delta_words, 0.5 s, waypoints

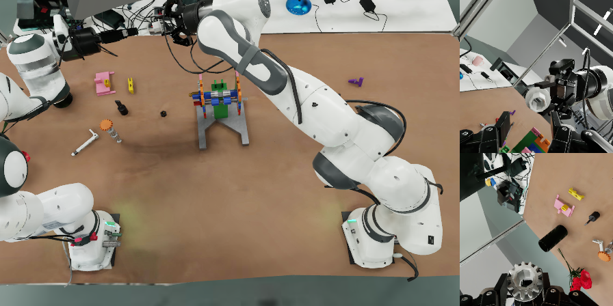R -207 672 714, -82 48 30, 21 75 -63, 45. L -299 682 700, 96 -1 29, 22 -67 -71, 48. Camera 1172, 0 92 39, 100 0 0

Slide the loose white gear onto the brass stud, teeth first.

R right 1 down 7 away 7 tipnear 1 close 41 L away 1 tipaway 0 open 1
